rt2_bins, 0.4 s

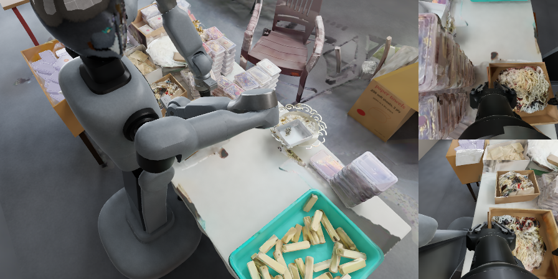R 170 153 102, -10 44 -89, 99 8 -7, 14. L 386 81 100, -2 -29 -96, -100 0 2, 18. Camera -106 -595 1220, 31 43 -84, 82 -58 1

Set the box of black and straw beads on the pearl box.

0 128 128 145 128 128 128 220 129 128 145 128 128 128 206
